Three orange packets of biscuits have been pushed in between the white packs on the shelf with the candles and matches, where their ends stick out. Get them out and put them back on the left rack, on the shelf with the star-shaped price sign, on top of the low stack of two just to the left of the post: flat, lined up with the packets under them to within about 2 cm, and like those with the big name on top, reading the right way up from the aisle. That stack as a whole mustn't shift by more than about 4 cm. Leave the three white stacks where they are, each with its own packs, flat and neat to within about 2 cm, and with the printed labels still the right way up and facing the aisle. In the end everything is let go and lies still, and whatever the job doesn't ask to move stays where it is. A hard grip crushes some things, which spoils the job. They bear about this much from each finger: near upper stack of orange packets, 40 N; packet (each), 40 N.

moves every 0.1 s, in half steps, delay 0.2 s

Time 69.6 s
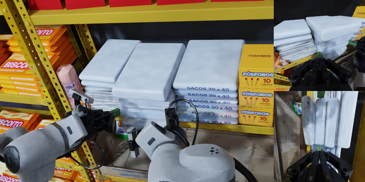C539 R488675426508531595503405531000e487639262 L447676440563535569574500433000e357621315

R511504487502500499500 L486504502
R527502478 L467502509
R517508449510506497500 L446492493488488508500e366594453
R489512426513512496500 L437482470477478513500e312668425
R456518425524520495500 L431478449468472518500e315702416
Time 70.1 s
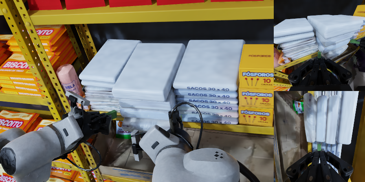C539 R492677422508530595502405530000e487645257 L442677441562537570575499434000e349629312

R444520441526522495500 L417484449466468518500e375678436
R436524487527524494500 L416494454464468521500e439620455
R431522522526524495500 L415490458465468523500e477570463
R426518540522520496500e432548538 L417490464468472520500
R432512545518516497500 L432492472471476517500
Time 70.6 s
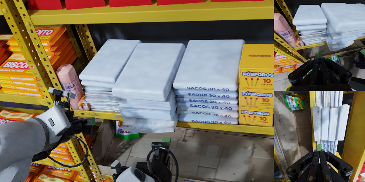C539 R477682412527508596501400508000e485666242 L423674431536563569590497456000e326656300

R454504534510508499500 L451496483481482512500
R470502527 L463494486486486510500
R493498512 L486498494493494504500
hold
R501498496 L504498501
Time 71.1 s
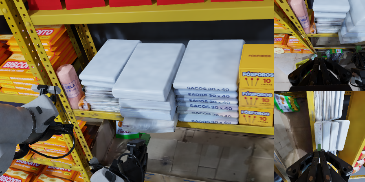C539 R466684421534500594500400500000e474672250 L410673426519577561596500471000e327658296

R503500495 L504500499
R503498497
hold
hold
hold
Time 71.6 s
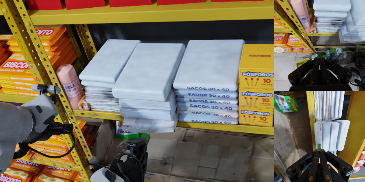C539 R466684420534500594500400500000e475672249 L411673426519577561595500470000e327658296

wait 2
R515496485 L517502508509508495500
R529494471 L534502515516516491500
R556488457492492502500 L550510521523522485500
R570482455484486503500 L557510523527524484500
R585478469474480505500 L564510525528526482500
R580480483469476507500 L562512526529526483500
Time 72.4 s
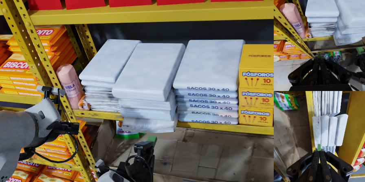C539 R478681412528506596501400506000e481666246 L422673431537562569589497455000e326658299

R565482515473476506500 L560508526529528483500
R555486538476480505500 L562508526529526483500e516424556
R530490560486488502500 L563510532525524485500
R519492567488492503500 L567512539521522486500
R508496562492492500500 L558508550510512493500
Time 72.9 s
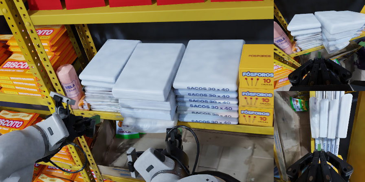C539 R491677417513525596503403525000e488650251 L435675436559540571577499437000e333646307

R508498558490492501500 L549510555505504496500e680368575
R496500543494494502500 L545510533e590444553
R481502526e497484532 L540498507
R474504510 L521492488
R485506504 L514500490
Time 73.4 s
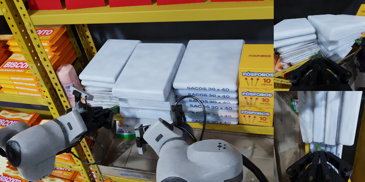C539 R491675430507531595502405530000e483640267 L448677445564535569573500432000e362618322

R489502505 L515502494
R487502506 L517500493
R485502504 L516500491e494502502
R485502504 L516500489e490502501
R484502503 L516500489
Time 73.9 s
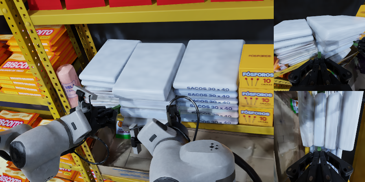C539 R490676430509530595502405530000e482641268 L449676445562534570575500433000e363618321

R484502503 L516500489
R484502503 L516500489
R484502503 L516500489
R484502503 L516500489
R484502503 L516500489
R482500501 L516498485
R479498498 L518496482
R477496494 L514494477
R476494488 L513492473
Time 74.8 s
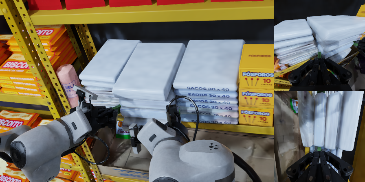C539 R490676430510530595502405530000e482640267 L449676445562535570575500434000e362618320

R475494484 L512494469
R474496482 L512496469
R475498486 L513498473
R476498488 L514498475
R477500494 L517498480
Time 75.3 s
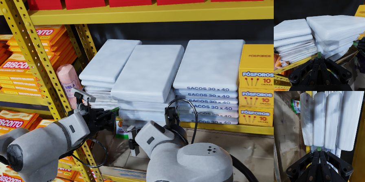C539 R489675427510531595502405531000e485640264 L447676442562535570575500434000e360620316

R478502496 L518500484
R479502498 L519500486
R479502500 L519502486
R496502493 L504502491
R511502488 L489500497
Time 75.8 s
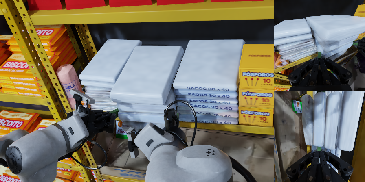C539 R488676426510530595502405530000e486641261 L447676441562535570575500434000e356622314

R518504470502500501500 L468498497496500501500
R525508455504506499500 L449494498491492505500
R494514435510508497500 L443486475482484509500e347632432
R476518426514512498500e529578398 L443482460475480514500
R453522445522518496500 L440486451471476517500e384660438
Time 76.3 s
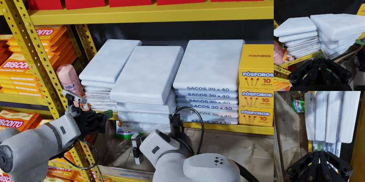C539 R490677416512526596502403526000e486650252 L437675439556543571579498439000e342636308

R439526468526522495500 L433490455470474517500e438616451
R429526506526522495500e457570496 L431492464471474517500
R427522529524522495500e443544527 L437494470473476516500
R433516542516516497500 L441498475473478516500
R436518546512512499500 L440496474475478515500
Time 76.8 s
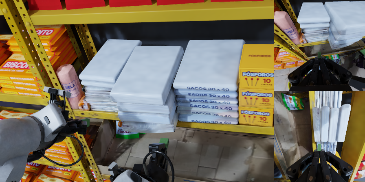C539 R476682412529506596500400506000e484667242 L421673431534565568590497457000e326658297

R461512538506506500500 L455496480482484509500
R474506532 L467496487487488506500
R490502515 L488500493493494504500
R497502503 L497500497
R499504498
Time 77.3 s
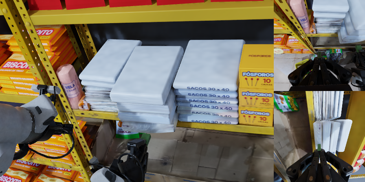C539 R466684420534500594500400500000e474671250 L410673426519577561595500470000e329657294

R502504499
hold
hold
hold
hold
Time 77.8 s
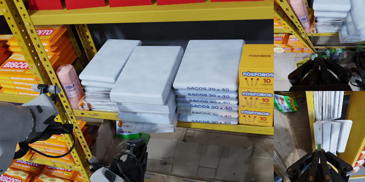C539 R466684420534500594500400500000e474671251 L411673426519577561595500470000e329657294

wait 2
R504500513
R508500527
R511500538
R509498539
R508498533
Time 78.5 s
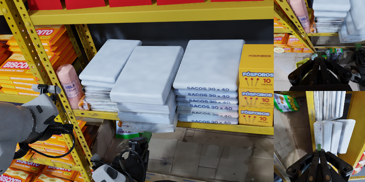C539 R468684424534501594500400501000e472671254 L411673426519577561595500470000e329657295

R509500531
R512502534
R515502539
R514502540
R515502539
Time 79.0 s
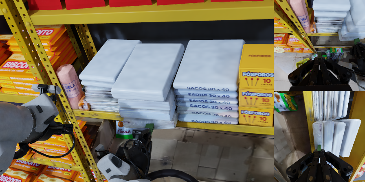C539 R470684433534500594500400500000e465674262 L411673426519577561595500470000e329657295

R510500535
R509502533
R506502519
R503502510
hold
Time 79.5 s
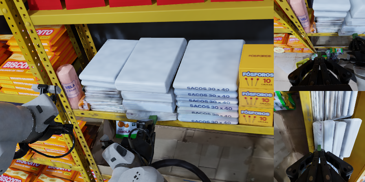C539 R473684439534500594500400500000e462675268 L411673426519577561595500470000e329657295

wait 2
R491500477
R485500456
R484496421
R489494403500498500500
R514484404500494500500
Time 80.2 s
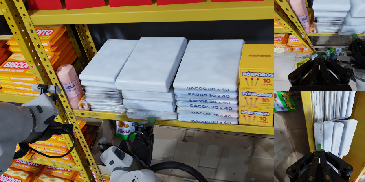C539 R470684432533500594500400500000e466675262 L411673426519577561595500470000e329657295

R537476412499492498500
R553472424499492498500
R546474430500490500500
R534480446500494500500
R525486464500496500500
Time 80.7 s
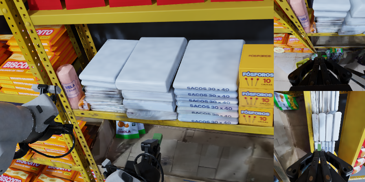C539 R477679411527500596500400500000e481673242 L411673426519577561595500470000e329657295

R511492487
R505496496
hold
hold
hold
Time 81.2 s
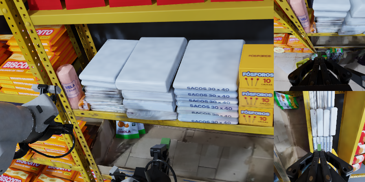C539 R481677407526500597500400500000e488674236 L411673426519577561595500470000e329657295

R500498500500500500540 L500500500500500500540
R500498500500500500540 L500500500500500500540
R500498500500500500540 L500500500500500500540
R500500500500500500540 L500500500500500500540
R500500500500500500540 L500500500500500500540
R500500500500500500540 L500500500500500500540
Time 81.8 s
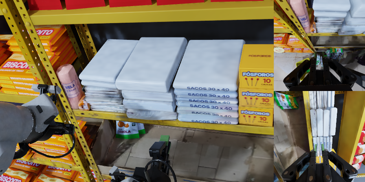C539 R481677407526500597500400500034e488674236 L411673426519577561595500470038e329657295

R500500500500500500540 L500500500500500500540
R500500500500500500540 L500500500500500500538
R500500500500500500535 L500500500500500500528
R500500500500500500526 L500500500500500500518
R500500500500500500518 L500500500500500500509
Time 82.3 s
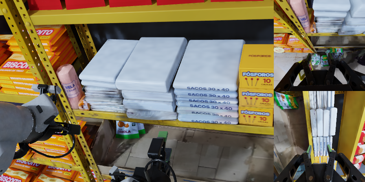C539 R481677407526500597500400500073e488674236 L411673426519577561595500470082e329657295

R500500500500500500509
hold
hold
hold
hold
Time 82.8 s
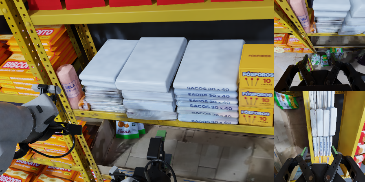C539 R481677407526500597500400500091e488674236 L411673426519577561595500470091e329657295

hold
hold
hold
hold
hold
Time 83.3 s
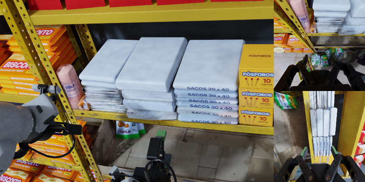C539 R481677407526500597500400500091e488674236 L411673426519577561595500470091e329657295

hold
hold
hold
hold
hold
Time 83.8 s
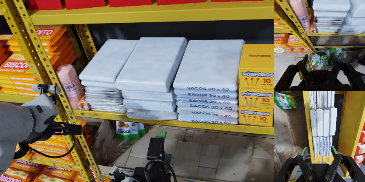C539 R481677407526500597500400500091e488674236 L411673426519577561595500470091e329657295

done
